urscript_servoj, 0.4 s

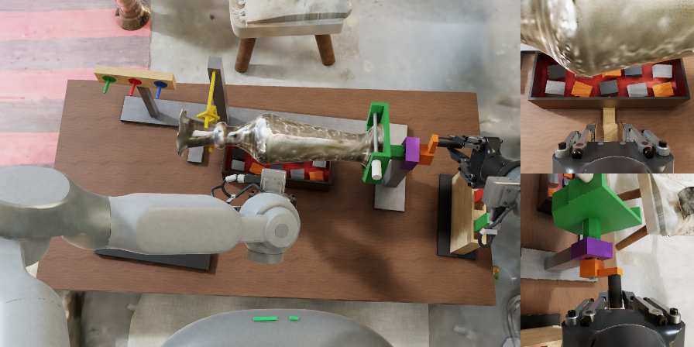R joints -63 51 33 107 -38 -4 -58, 513 -303 345, 63 26 -73, 76 -6 64, 19. L joints -1 -66 78 -93 -121 0 -61, 441 20 185, 40 -3 -91, -7 -100 0, 34. Camera 135 35 1289, 31 1 -95, 4 -100 0
servoj([-1.1056, 0.8869, 0.5758, 1.8697, -0.6705, -0.0753, -1.0156]) # right
rq_move(204) # right
servoj([-0.0103, -1.1445, 1.3608, -1.6167, -2.1093, 0.0037, -1.0649]) # left
rq_move(166) # left

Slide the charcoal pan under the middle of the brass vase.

servoj([-1.0419, 0.9153, 0.5165, 1.7596, -0.7011, -0.0388, -0.9642]) # right
rq_move(215) # right
servoj([-0.0484, -1.0777, 1.3473, -1.7649, -2.1089, -0.0142, -1.1059]) # left
rq_move(163) # left
